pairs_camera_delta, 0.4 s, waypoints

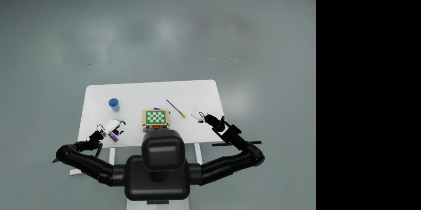R 279 107 1233, -14 55 82, -59 -71 38, 29, tips -45 122 184, -47 172 203, -49 123 148, -68 130 138, -88 137 128. L -254 172 1277, 77 31 56, 22 -95 22, 45, tips 36 106 189, 38 185 200, 43 125 148, 65 130 140, 85 134 133. Camera 1309, 0 -47 -88

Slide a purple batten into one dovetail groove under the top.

R: position x=+0 y=+0 z=+0 grip=+6 thumb thumb_x=+0 thumb_y=+1 thumb_z=+0 index index_x=+0 index_y=+0 index_z=+0 | L: position x=-31 y=+1 z=+20 rotation rx=+7.6 ry=-6.9 rz=+14.6 grip=-6 thumb thumb_x=+0 thumb_y=+0 thumb_z=+0 index index_x=+0 index_y=-2 index_z=+0
